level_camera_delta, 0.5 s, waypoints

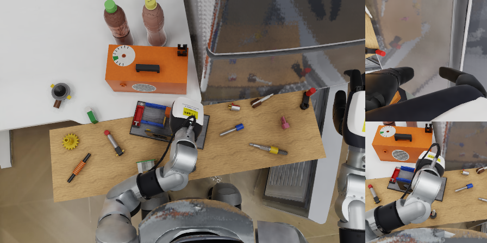R 373 611 219, 1 60 80, -3 -80 60, 40, tips -19 94 191, -20 148 198, -18 100 111, -38 101 107, -57 106 101. L 20 841 159, 6 99 -8, 14 8 99, 28, tips 10 100 190, 12 144 195, 12 102 112, 31 108 109, 49 113 101. Camera 891, 0 98 21, 100 0 0

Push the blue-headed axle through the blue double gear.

R500500500500500500499t500500500i500500500m500500500l500500500 L503491511503501499472t500500500i500500500
